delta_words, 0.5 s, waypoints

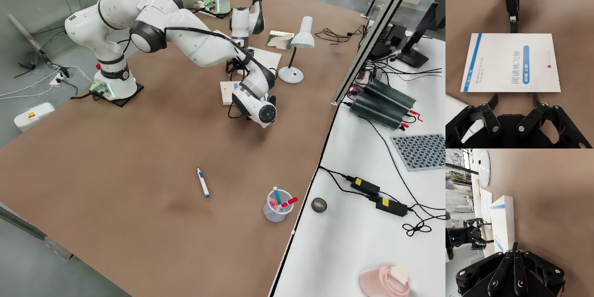R 167 846 891, -8 64 77, 5 77 -64, 0. L 141 857 1097, 4 91 -42, -100 0 -9, 88. Camera 862, 5 80 59, 100 -6 0

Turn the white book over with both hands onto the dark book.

R right 2 up 1 away 2 tipaway 0 open 1 L right 0 tipaway 0 open 1
